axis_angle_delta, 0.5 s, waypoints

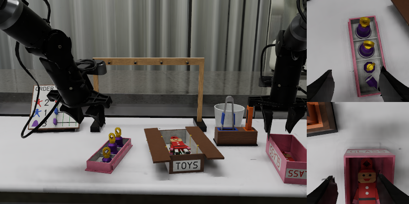R 426 -351 78, 17 -1 -99, -8 -100 -1, 46. L 360 109 115, 50 -18 -85, -34 -94 0, 50. Camera -271 -71 323, 97 5 -25, 5 -100 0

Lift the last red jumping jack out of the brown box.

right position: -2.7 21.3 2.6; rotation: -0.02 -0.66 0.75 17.4; gripper: 4.7
left position: 0.0 0.0 0.0; gripper: 5.0
